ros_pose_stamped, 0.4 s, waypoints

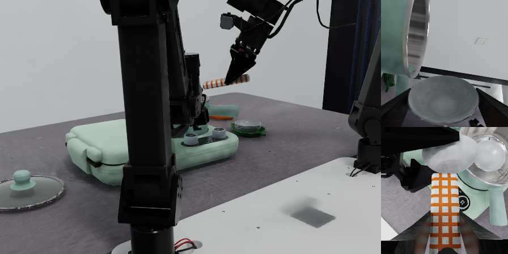R 227 -64 210, 34 33 -88, 70 -71 0, 33. L 286 -9 193, 70 -71 -2, 14 11 98, 77. Camera -440 593 361, 75 -61 -27, -63 -78 0
right_pose: {position: {x: 0.2266, y: -0.0642, z: 0.2100}, orientation: {x: -0.897, y: -0.367, z: -0.228, w: 0.093}}
right_gripper: {position: 0.0332}
left_pose: {position: {x: 0.2862, y: -0.0091, z: 0.1925}, orientation: {x: 0.634, y: 0.327, z: 0.207, w: 0.670}}
left_gripper: {position: 0.0774}

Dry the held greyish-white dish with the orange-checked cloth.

right_pose: {position: {x: 0.2406, y: -0.0621, z: 0.2107}, orientation: {x: -0.897, y: -0.364, z: -0.235, w: 0.092}}
right_gripper: {position: 0.0212}
left_pose: {position: {x: 0.2846, y: -0.0100, z: 0.1923}, orientation: {x: 0.635, y: 0.323, z: 0.204, w: 0.672}}
left_gripper: {position: 0.0652}
